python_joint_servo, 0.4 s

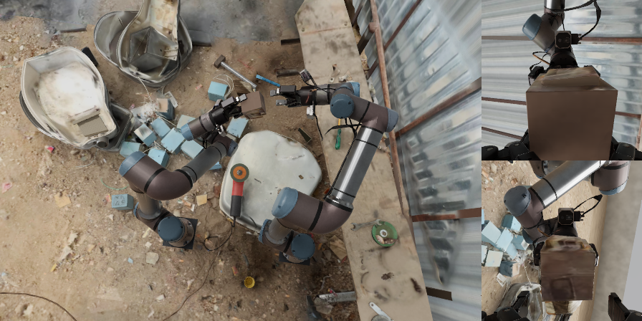R joints 74 -80 58 -32 -26 -46, 543 -80 575, 1 94 -35, -10 35 93, 88. L joints 62 -73 107 -240 -122 -105, 540 17 538, 44 -82 36, 14 -33 -93, 75. Camera -58 -27 1615, 30 4 -95, 13 -99 0
right.servo_j([1.286, -1.388, 1.021, -0.556, -0.449, -0.796])
right.gripper.move(0.088)
left.servo_j([1.083, -1.267, 1.867, -4.182, -2.130, -1.828])
left.gripper.move(0.075)

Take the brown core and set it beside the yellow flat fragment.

right.servo_j([1.175, -1.282, 0.684, -0.167, -0.525, -0.970])
right.gripper.move(0.038)
left.gripper.move(0.035)
